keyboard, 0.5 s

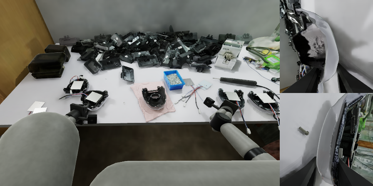R 482 588 474, 62 44 65, 30 -90 32, 28. L -286 591 474, 24 43 87, -13 90 -41, 27. Base. Camera 612, 0 71 70, 100 0 0

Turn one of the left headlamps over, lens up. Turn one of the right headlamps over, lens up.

R> d2 f1 w1 x28 L> d1 r1 w2 x27
